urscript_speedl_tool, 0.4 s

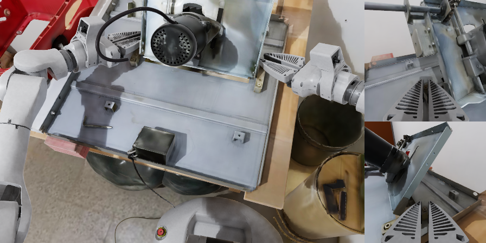R 178 650 498, -64 35 68, 73 0 69, 15. L -186 647 608, 62 44 65, 72 1 -69, 10. Camera 827, -8 90 44, 100 9 0

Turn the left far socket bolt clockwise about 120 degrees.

speedl(in_tool([0.000, 0.000, 0.000, 0.00, 0.00, 0.00]), a=5) # right
rq_move(223) # right
speedl(in_tool([0.000, -0.001, 0.000, -0.12, 0.01, 0.07]), a=5) # left
rq_move(245) # left
